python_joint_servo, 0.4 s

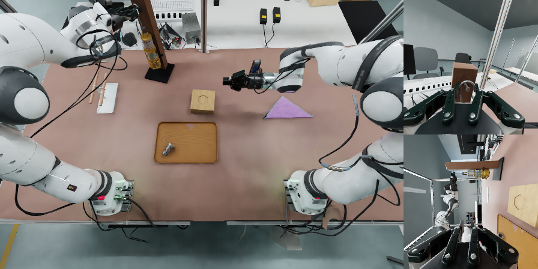R joints 25 16 -5 -130 109 101 -57, 473 -95 279, 2 100 -1, -1 -1 -100, 21. L joints -21 14 11 -104 -124 148 118, 779 333 434, 79 -58 -17, -55 -81 20, 44. Camera -53 17 935, 35 1 -94, -1 -100 -1
right.servo_j([0.443, 0.283, -0.094, -2.272, 1.908, 1.756, -0.990])
right.gripper.move(0.021)
left.servo_j([-0.363, 0.241, 0.192, -1.818, -2.157, 2.589, 2.058])
left.gripper.move(0.044)

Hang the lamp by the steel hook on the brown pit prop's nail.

left.servo_j([-0.364, 0.268, 0.194, -1.808, -2.205, 2.589, 2.104])
left.gripper.move(0.004)
